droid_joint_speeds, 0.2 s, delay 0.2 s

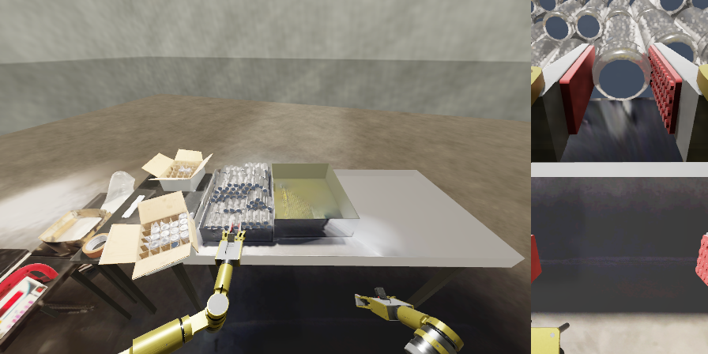R joints -122 75 -118 123 -21 -61 -143, 373 -419 -79, 54 0 -84, -1 -100 0, 83. L joints -90 -97 146 -66 94 55 -104, 612 140 75, 99 -1 -17, -1 -100 0, 32. Torso joints 265. Base. Camera 57 0 760, 81 0 -58, 0 -100 0

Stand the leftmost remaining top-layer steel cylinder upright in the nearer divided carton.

[0.00, 0.00, 0.00, 0.00, 0.00, 0.00, 0.00, 0.00, 0.04, -0.29, -0.04, -0.88, -1.11, 0.31, 1.67, 1.00, 0.000, 0.000, 0.000, 0.00]
